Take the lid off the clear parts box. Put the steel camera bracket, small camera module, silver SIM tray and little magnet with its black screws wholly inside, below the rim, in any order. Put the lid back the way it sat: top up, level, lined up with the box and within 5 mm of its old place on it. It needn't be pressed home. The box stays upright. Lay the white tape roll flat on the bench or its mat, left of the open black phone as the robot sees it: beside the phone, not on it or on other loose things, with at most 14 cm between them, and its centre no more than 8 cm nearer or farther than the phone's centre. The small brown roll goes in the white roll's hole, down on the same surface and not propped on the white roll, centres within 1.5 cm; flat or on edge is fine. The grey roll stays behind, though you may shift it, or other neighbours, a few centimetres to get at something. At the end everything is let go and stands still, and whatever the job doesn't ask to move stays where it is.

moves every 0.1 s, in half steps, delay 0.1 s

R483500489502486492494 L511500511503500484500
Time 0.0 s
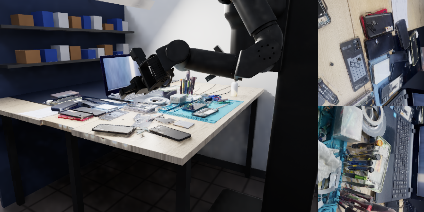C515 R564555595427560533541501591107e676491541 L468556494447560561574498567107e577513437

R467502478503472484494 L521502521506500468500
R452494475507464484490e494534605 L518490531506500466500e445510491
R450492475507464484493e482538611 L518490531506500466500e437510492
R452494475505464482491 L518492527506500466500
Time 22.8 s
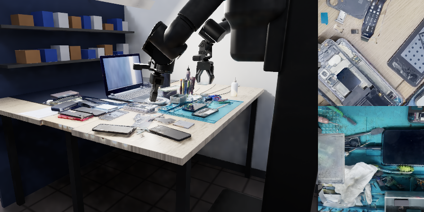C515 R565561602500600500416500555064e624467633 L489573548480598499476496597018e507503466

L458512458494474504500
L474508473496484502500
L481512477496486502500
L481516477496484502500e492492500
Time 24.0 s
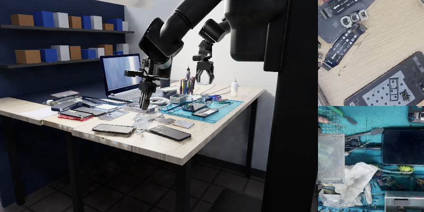C515 R565561602500600500416500555064e624467633 L478580536479597488449500586018e504500466

L487504491
L496502494
hold
hold
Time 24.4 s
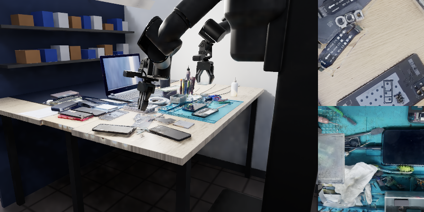C515 R565561602500600500416500555064e624467633 L476581535478597487447500585018e503499466

hold
L500506498
L500510500
L502514500
L504510500
L504512500e492492508
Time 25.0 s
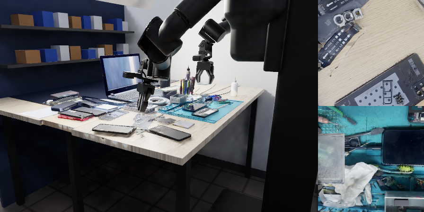C515 R565561602500600500416500555064e624467633 L476582535478597487447500585018e503499467

L504514500e491490511
L498510502
L498504502
L500508500
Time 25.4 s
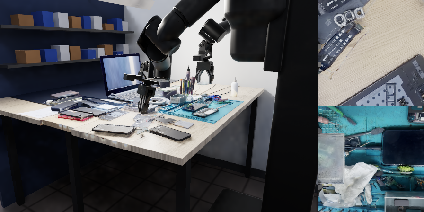C515 R565561602500600500416500555064e624467633 L477585535478597486447500585018e502498468

L500512500
L502514500e495494510
L504510500e493492510
L496502502
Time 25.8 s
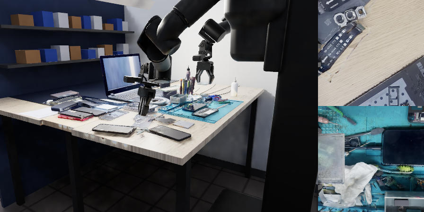C515 R565561602500600500416500555064e624467633 L477587535479597486447500585018e502498469

L496502502
L500504502
L502506502
L502508500
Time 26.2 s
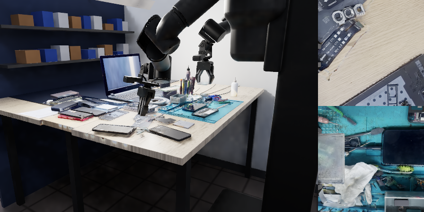C515 R565561602500600500416500555064e624467633 L476587535478597486447500585018e502498470

L500500500
hold
L500498500
hold
L500500500500500500482
L500500498500500500482
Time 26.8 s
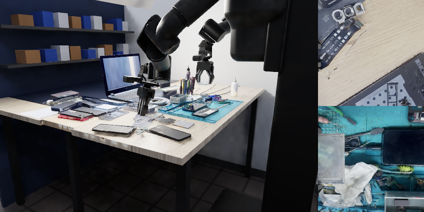C515 R565561602500600500416500555064e624467633 L476587535478597487447500585013e502498470

L502500498500500500491
L502500500500500500493
L502500500500500500493
L500500500500500500493
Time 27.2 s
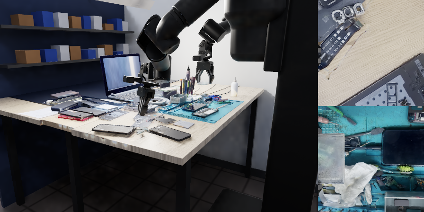C515 R565561602500600500416500555064e624467633 L476587535478597487447500585008e501497470

L500470500
L500440500
L494454504
L492482504
hold
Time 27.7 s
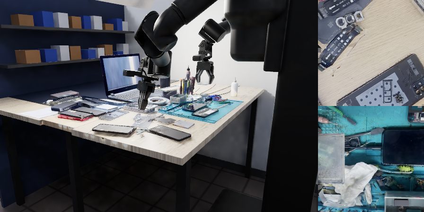C515 R565561602500600500416500555064e624467633 L476580535478597486447500585007e499495468

hold
L519480523504516498493
L541462544508532496494
L549452555510538495493
L547450553508538496494
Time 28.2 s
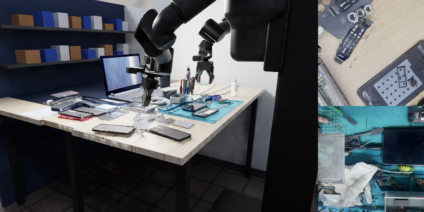C515 R565561602500600500416500555064e624467633 L482576541479598493460498592007e498493467

L541458548506534496494
L534468542506528496494e481472515
L534480540506526496494e483476519
L535482546508528498494
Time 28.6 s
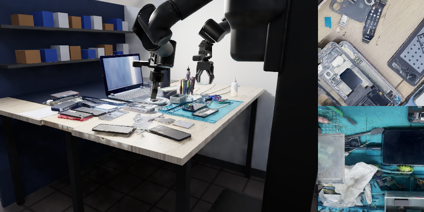C515 R565561602500600500416500555064e624467633 L491569550482598501482496598007e495490469

L539492546506528498494
L541500544506526496494
L541504544506526496494
L537504544506526498494
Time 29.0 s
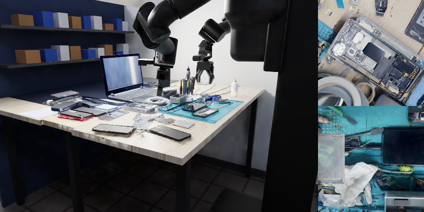C515 R565561602500600500416500555064e624467633 L499568558486599509501491600007e495488473

L539502544506526498494
L539502544506526496494
L539502544504526496494
L539502544504524496494
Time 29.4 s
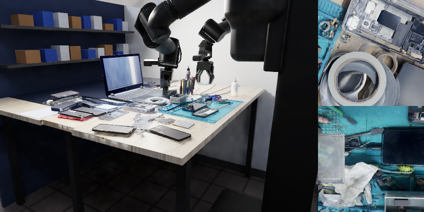C515 R565561602500600500416500555064e624467633 L507568567491599515520487597007e495488479

L539502546506524496494
L539504544506526498494
L539504544506526498494
L539502544506526496494
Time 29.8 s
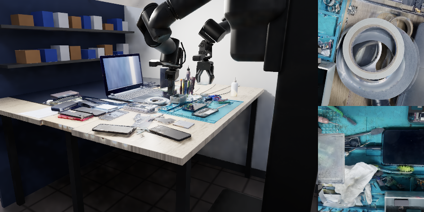C515 R565561602500600500416500555064e624467633 L516569576497598520537483591007e497487486

L537502544506526496494
L537504544506526498494
L522504527502514500494e517508523
L511516519500506500494e521516517
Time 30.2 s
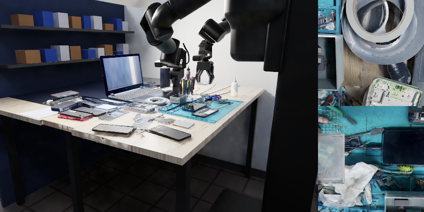C515 R565561602500600500416500555064e624467633 L523570584503597523552478583007e499486493

L511530517502504498494
L515532515
L508518508
L504516504
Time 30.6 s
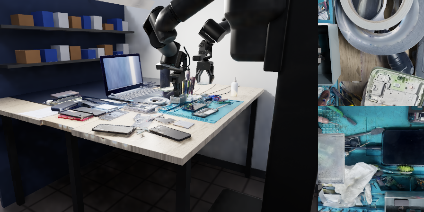C515 R565561602500600500416500555064e624467633 L525574587504597524554478581007e503488497

L502518504
L502520504
L504518504
L502516504
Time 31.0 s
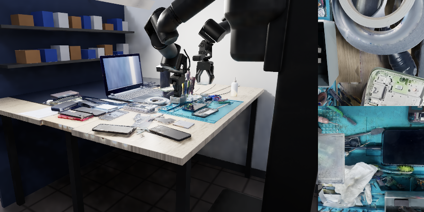C515 R565561602500600500416500555064e624467633 L525577588504597524554478581007e504489498

L502514502
L502514502e514514501
L502512502e514516501
L506508500500500498524
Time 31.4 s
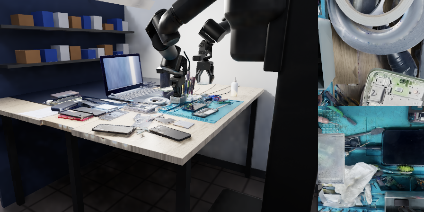C515 R565561602500600500416500555064e624467633 L525580588504597524555478581007e506490499

L504502502500500498524
L500500502500500498519
L502500502500500500505
hold
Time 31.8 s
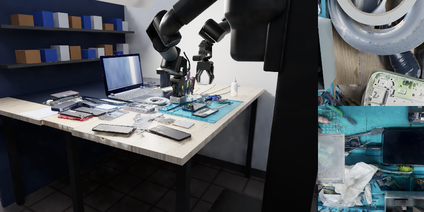C515 R565561602500600500416500555064e624467633 L525581588505597524554478581029e507491499

hold
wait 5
L498478494
L497454488
L485446483502504500500
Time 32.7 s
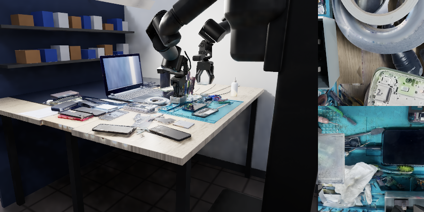C515 R565561602500600500416500555064e624467633 L526578587505597523555478581029e506491498

L479452475502508502500
L466472464502516506500
L464488458502524506500
L455500452500526508500e474486461
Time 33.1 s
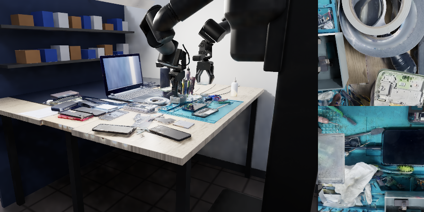C515 R565561602500600500416500555064e624467633 L523571581506597524563478575029e499487491

L455500452502524508500e478488461
L461502454502524506500
L461502452502526508500
L457500456502526508500
